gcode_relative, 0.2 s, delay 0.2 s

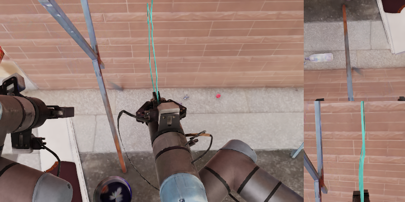R 393 62 1090, 90 15 -41, 14 -99 -5, 5. L 376 361 1038, 48 -1 -88, 1 100 -1, 88. Camera 82 73 1631, 49 0 -87, 1 -100 0

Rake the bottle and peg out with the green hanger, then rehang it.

T1 G91 G1 X13.3 Y1.3 Z-8.1 A0.1 B-4.1 C0.1 S0.0
